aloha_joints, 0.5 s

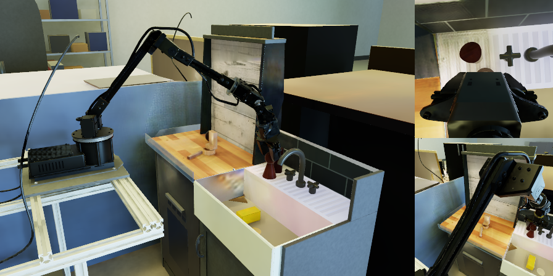R joints -20 40 -9 11 40 -25, 438 -142 70, 33 0 -94, -4 -100 -1, 45. Camera -112 -847 421, 43 84 -33, 89 -45 -1
[-0.348, 0.698, -0.156, 0.193, 0.700, -0.434, 0.80]

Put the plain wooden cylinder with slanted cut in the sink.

[-0.225, 0.494, 0.029, 0.103, 0.769, -0.248, 0.93]
